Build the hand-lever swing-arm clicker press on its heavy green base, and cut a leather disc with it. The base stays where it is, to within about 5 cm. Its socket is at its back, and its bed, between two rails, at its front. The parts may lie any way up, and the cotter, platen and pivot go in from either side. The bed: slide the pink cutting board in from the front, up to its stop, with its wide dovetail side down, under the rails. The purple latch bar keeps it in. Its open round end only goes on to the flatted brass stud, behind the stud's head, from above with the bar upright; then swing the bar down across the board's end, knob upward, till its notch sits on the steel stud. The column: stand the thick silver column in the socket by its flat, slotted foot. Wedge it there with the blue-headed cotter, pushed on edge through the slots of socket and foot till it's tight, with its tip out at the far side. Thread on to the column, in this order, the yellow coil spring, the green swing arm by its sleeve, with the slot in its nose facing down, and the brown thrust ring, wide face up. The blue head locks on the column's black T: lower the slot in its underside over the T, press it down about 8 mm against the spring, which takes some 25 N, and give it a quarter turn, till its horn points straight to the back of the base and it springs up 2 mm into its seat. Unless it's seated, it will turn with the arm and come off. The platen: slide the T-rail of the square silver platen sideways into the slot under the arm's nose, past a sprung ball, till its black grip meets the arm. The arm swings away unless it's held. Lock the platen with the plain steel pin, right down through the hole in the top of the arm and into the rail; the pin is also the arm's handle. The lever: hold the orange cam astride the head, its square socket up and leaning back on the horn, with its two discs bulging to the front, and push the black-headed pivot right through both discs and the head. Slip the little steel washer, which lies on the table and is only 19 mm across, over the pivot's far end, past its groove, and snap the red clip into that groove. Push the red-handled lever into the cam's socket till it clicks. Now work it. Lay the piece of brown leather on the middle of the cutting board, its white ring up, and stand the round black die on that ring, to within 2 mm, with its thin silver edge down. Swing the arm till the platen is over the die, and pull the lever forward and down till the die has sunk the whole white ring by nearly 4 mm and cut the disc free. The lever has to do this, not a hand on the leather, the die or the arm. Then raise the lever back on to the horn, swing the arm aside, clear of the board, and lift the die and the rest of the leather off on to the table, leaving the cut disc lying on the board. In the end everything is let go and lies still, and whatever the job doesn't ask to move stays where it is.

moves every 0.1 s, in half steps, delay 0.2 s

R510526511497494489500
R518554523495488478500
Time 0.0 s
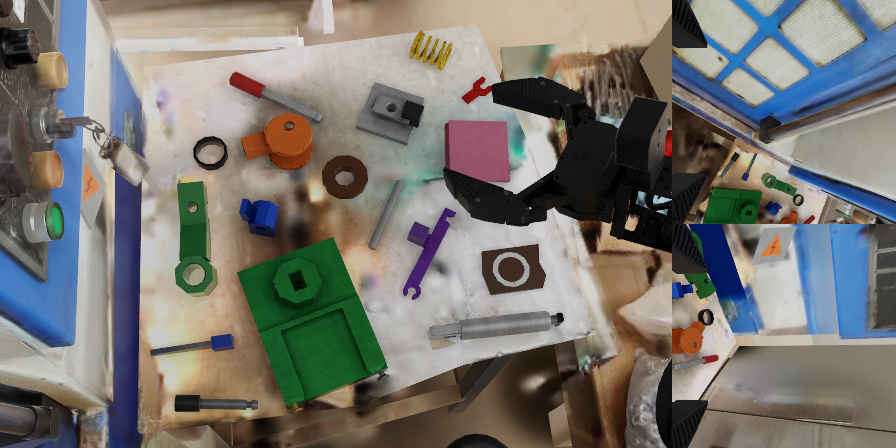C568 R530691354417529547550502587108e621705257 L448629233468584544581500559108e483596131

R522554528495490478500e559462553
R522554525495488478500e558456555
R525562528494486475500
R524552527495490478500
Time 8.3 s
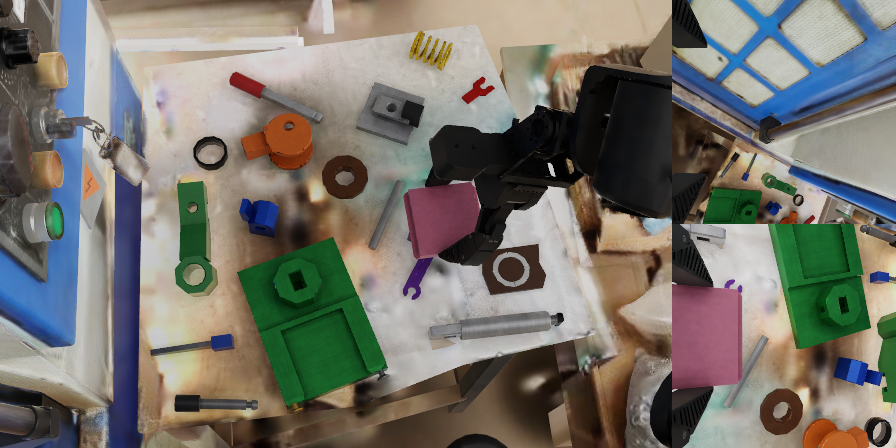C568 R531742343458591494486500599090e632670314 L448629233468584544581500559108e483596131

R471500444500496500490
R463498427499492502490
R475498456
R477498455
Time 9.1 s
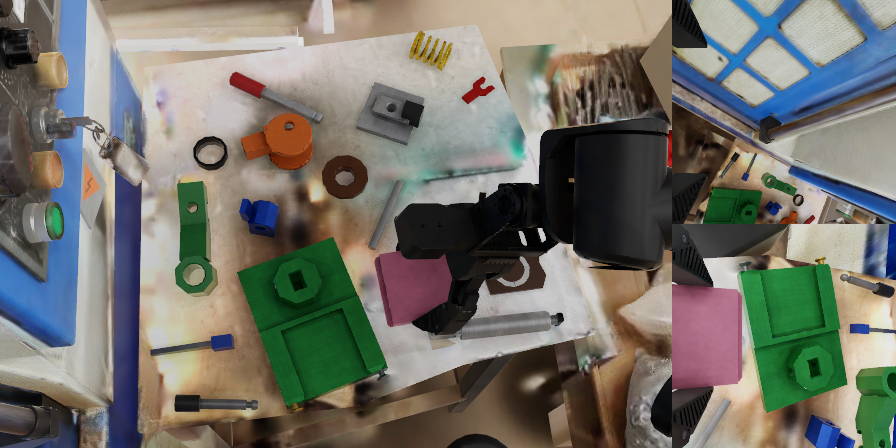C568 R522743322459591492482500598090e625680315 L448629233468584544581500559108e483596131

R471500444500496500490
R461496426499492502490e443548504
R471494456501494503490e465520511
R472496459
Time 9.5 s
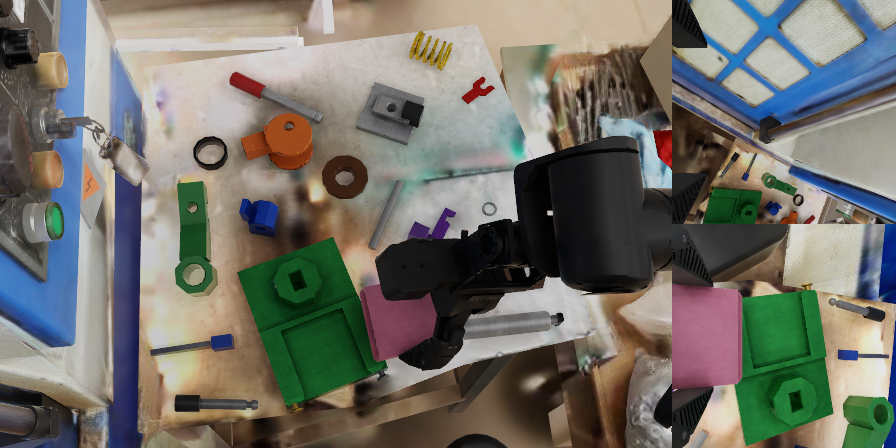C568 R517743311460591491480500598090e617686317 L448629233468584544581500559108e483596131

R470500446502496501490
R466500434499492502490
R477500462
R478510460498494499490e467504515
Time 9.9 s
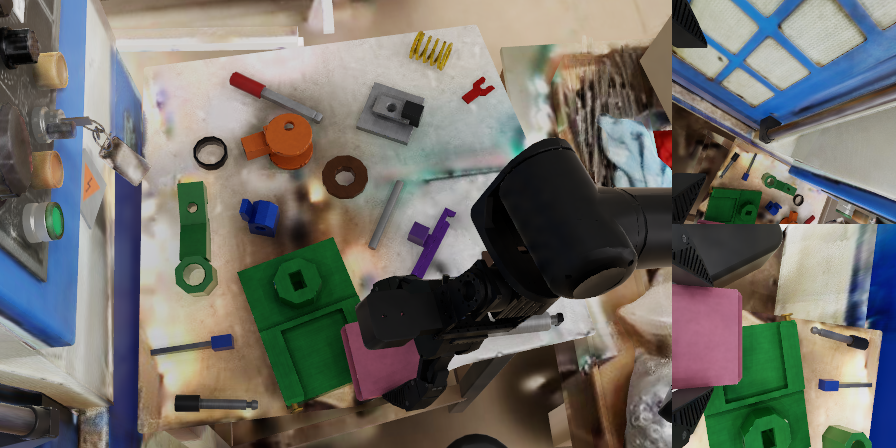C568 R512743301459591491476499597090e609690319 L448629233468584544581500559108e483596131

R474518448500494500490e456514510
R471520437498492499490
R481512455498494499490
R485520472498494499490e488492511
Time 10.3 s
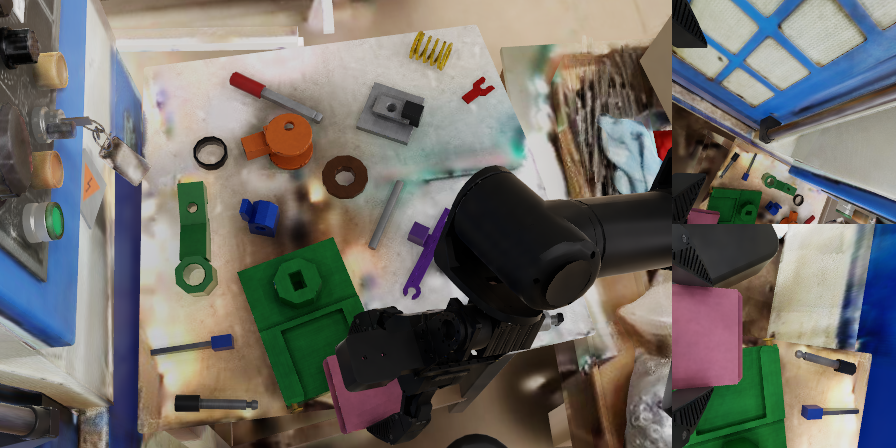C568 R507745291459591489473499596090e602692321 L448629233468584544581500559108e483596131

R488530481500494500490e500480519
R496532483501492498490
R497524482500492500490
R495518485e499482516
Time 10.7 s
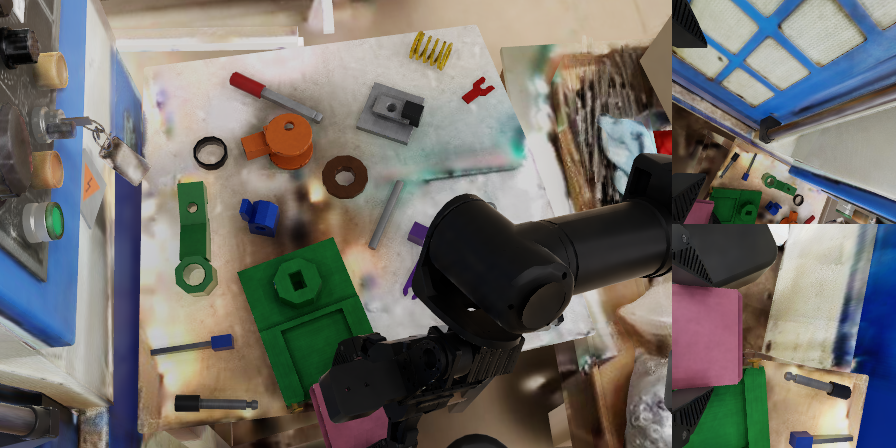C568 R505750287460591487469500595090e598692322 L448629233468584544581500559108e483596131

R499514487e496476521
R500514496501496498490
R499514494
R496512495
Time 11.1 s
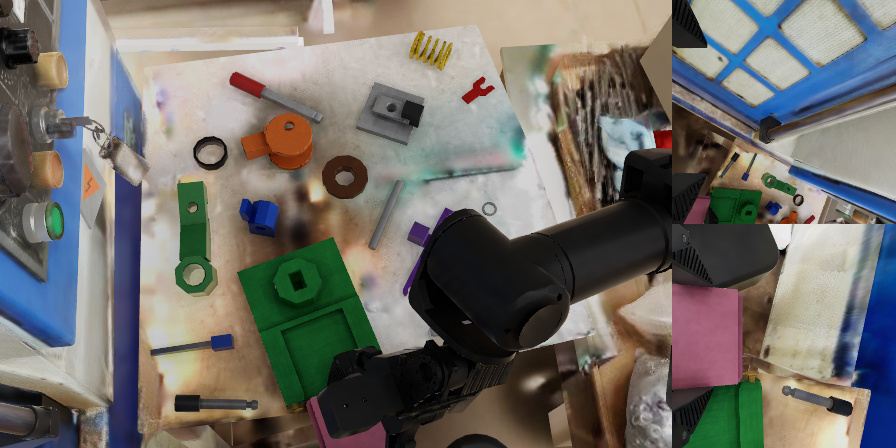C568 R504753284460590485466500594090e598690324 L448629233468584544581500559108e483596131

R496512491500496500490e493486515
R498510492e493480519
R501506503
R499504502
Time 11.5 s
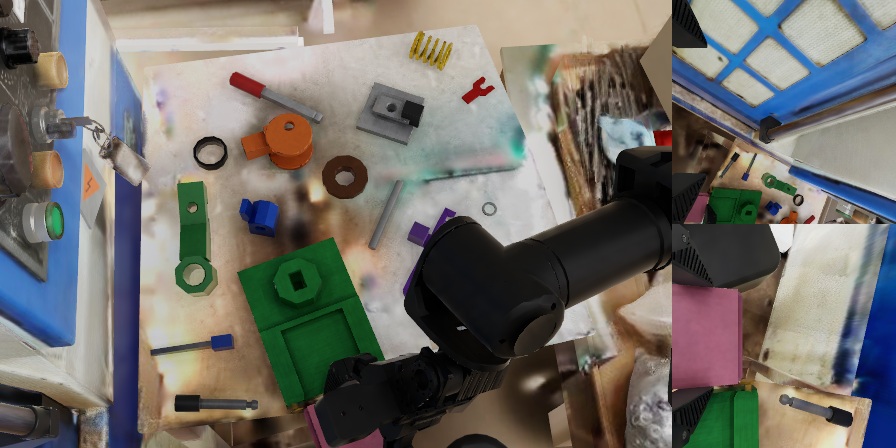C568 R503755283460590484464500593090e597689325 L448629233468584544581500559108e483596131

hold
hold
hold
hold
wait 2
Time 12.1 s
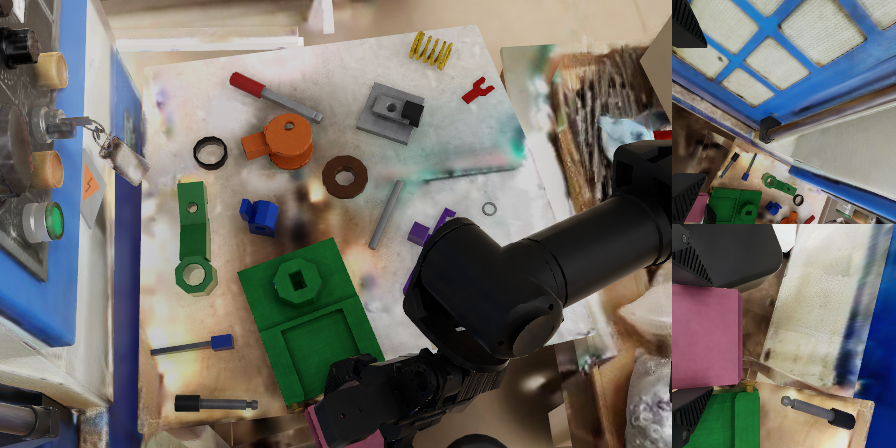C568 R503755283460591485464500593090e597688326 L448629233468584544581500559108e483596131

R501500503
R500500504
R501502506
R501502506
R502502508499500497490e498478515
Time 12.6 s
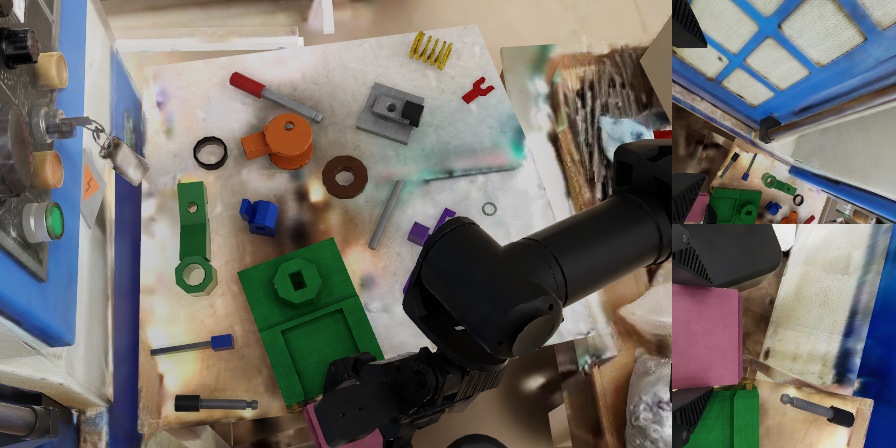C568 R503755284460590485464500593090e597687327 L448629233468584544581500559108e483596131

R503502511e498476518
R500502519
R497500517
R495500516
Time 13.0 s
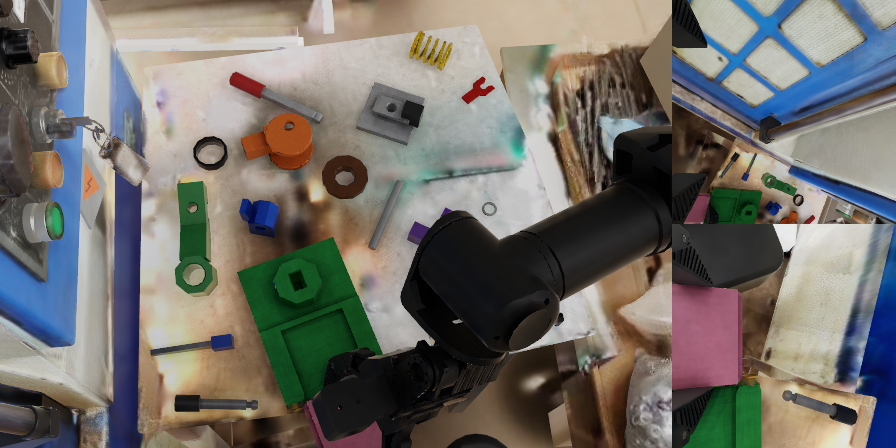C568 R503756286461591485464500593090e596684329 L448629233468584544581500559108e483596131

R494502517
R495502516
R493502519
R493502519e501486510
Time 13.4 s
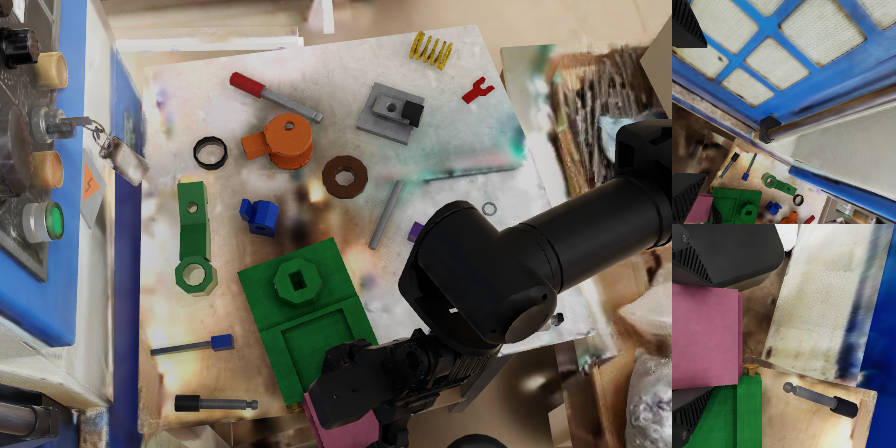C568 R502756287462591483463501593090e596683330 L448629233468584544581500559108e483596131

R491502525e501484510
R489502529
R488502530
R488504530503504502490
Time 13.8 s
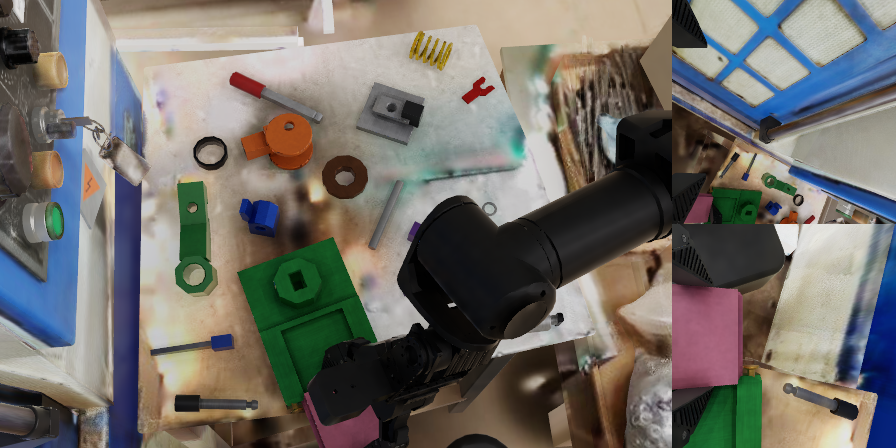C568 R503756287462591481462503592090e596681331 L448629233468584544581500559108e483596131

R488504530505504503490
R488504530506506501490
R488504530506506501490
R488504530506504501490
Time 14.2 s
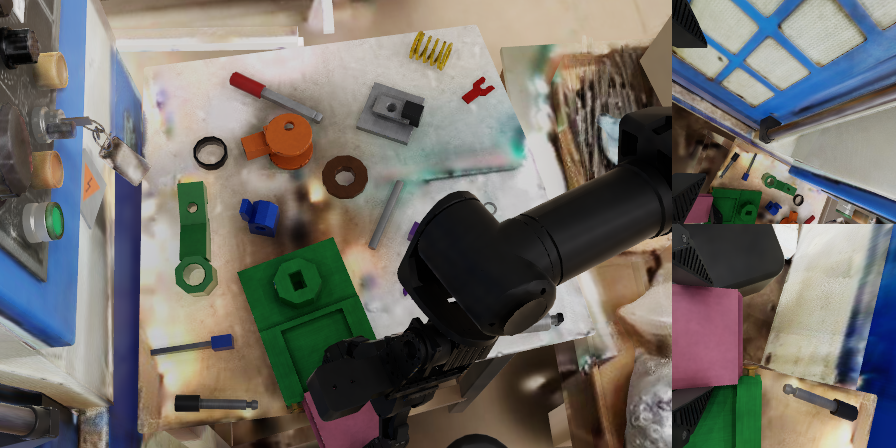C568 R503755287463591480462504592090e596680331 L448629233468584544581500559108e483596131

R489504529506504501490
R488504530508506503490
R488504530507506504490
R489504529505504503490
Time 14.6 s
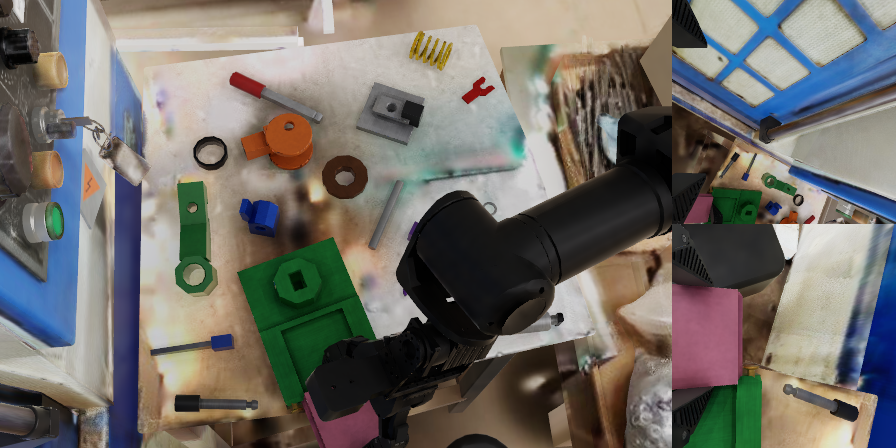C568 R503755287463591480462504592090e596680331 L448629233468584544581500559108e483596131

R489504529506504501490
R490504527506504501490
R500500500500500500490
R500500500
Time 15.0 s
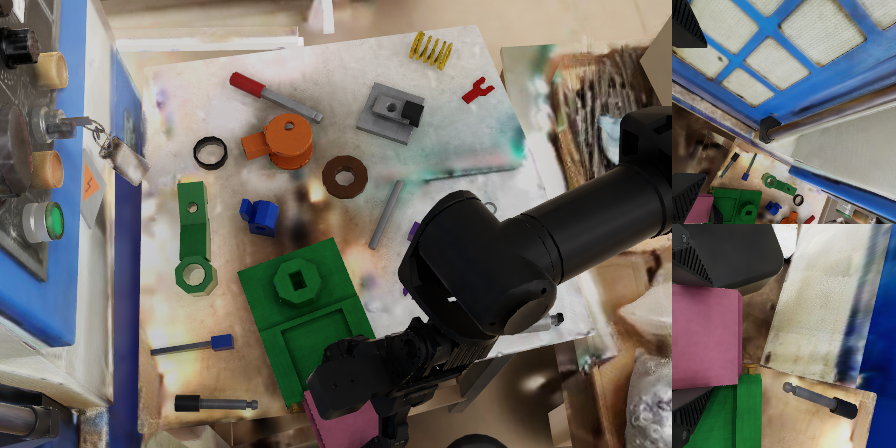C568 R502755288462591481462504592090e597680331 L448629233468584544581500559108e483596131

hold
hold
hold
hold
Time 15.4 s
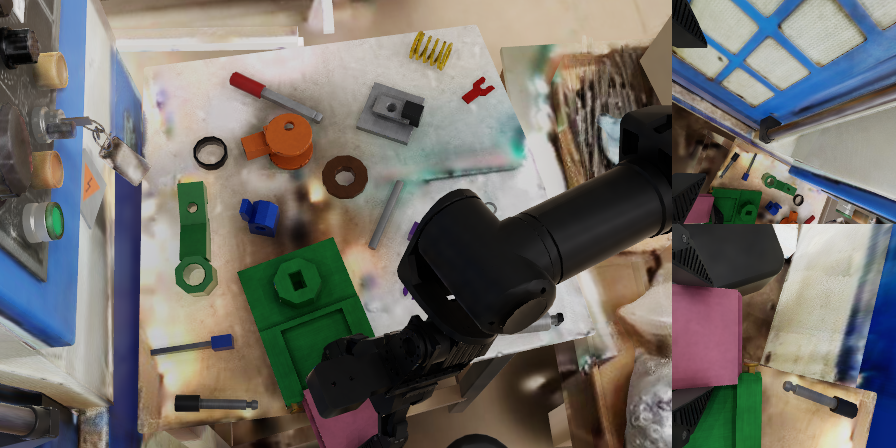C568 R502755288462591480461504592090e597680331 L448629233468584544581500559108e483596131

R500502500502502501490
R501502498
R502502497
R503500495503502499490
R503500492
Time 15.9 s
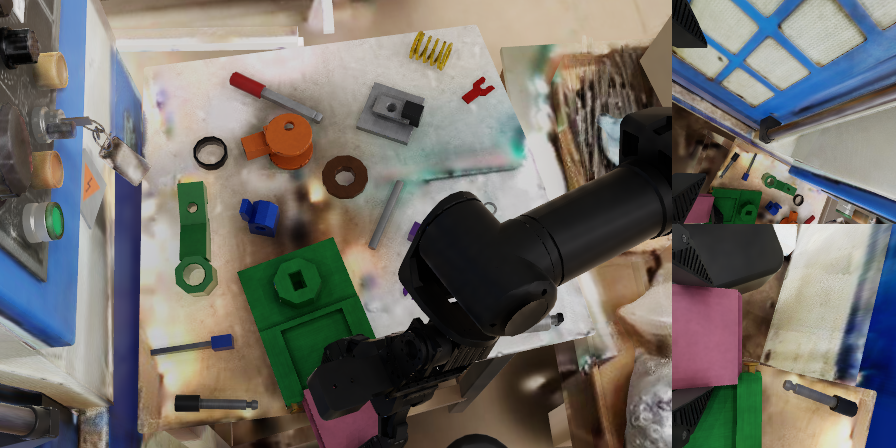C568 R502756288462590481462503593090e597681331 L448629233468584544581500559108e483596131

R504500490
R505500489
R506500487500500500490
R507500485
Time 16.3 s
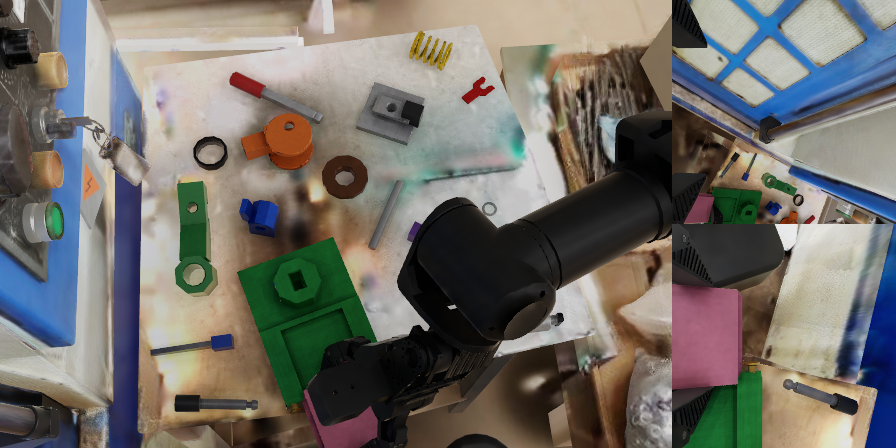C568 R502756288461591484464501593090e596682331 L448629233468584544581500559108e483596131

R507500488
R506500490500502500490
R506500490
R504500490e498494503
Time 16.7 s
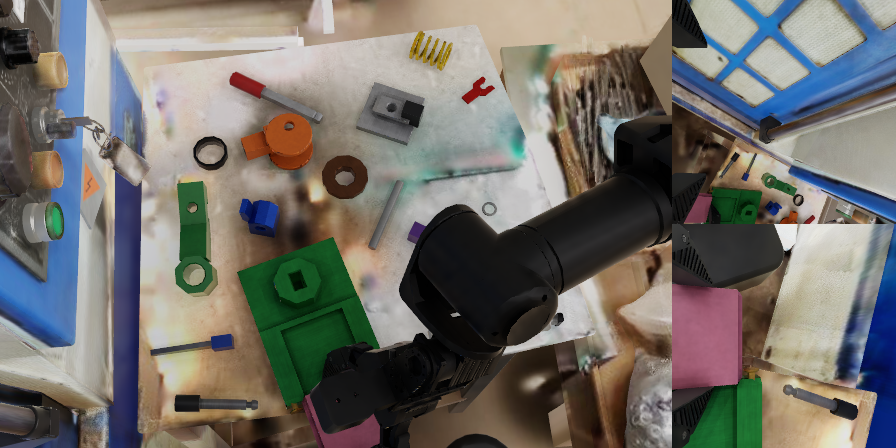C568 R503756286461591485464500593090e596682330 L448629233468584544581500559108e483596131

R504498493e497494505
R502500501
hold
hold
